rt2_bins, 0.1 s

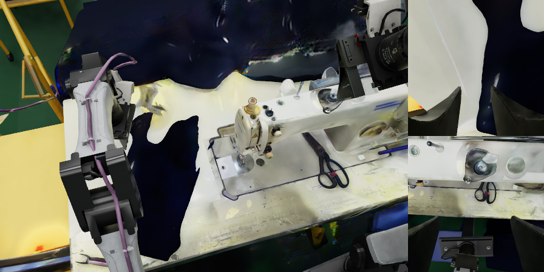R 273 -281 323, 49 -1 -87, -4 -100 -1, 87. L 485 198 69, 18 -6 -98, -44 -90 -2, 36. Camera 7 136 783, 50 -19 -85, -35 -94 0

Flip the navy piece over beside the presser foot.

0 128 128 128 128 128 128 0 128 128 128 128 128 128 147
